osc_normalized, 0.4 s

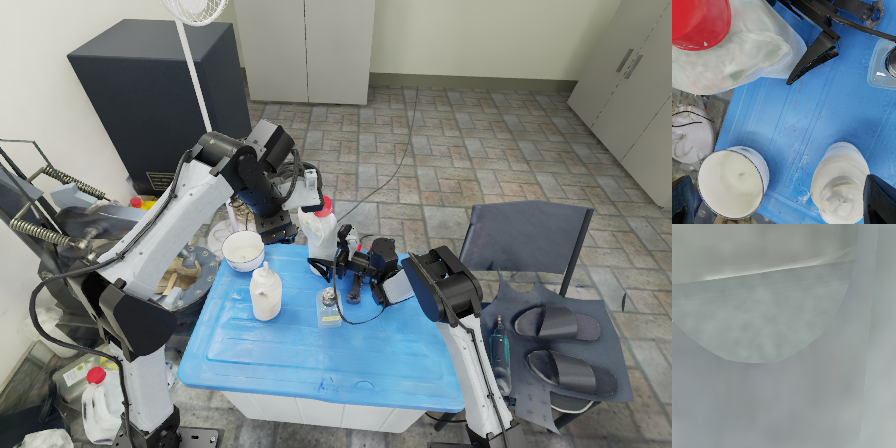R 464 42 73, 35 94 1, 94 -35 -6, 96. L 360 103 280, 35 -22 -91, -91 -32 -27, 78. Camera -126 -17 791, 69 2 -72, 5 -100 2

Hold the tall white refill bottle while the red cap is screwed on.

[-0.006, 0.000, -0.013, -0.002, 0.013, 0.002, -0.99, 0.001, -0.004, 0.001, 0.000, 0.000, 0.000, -0.61]
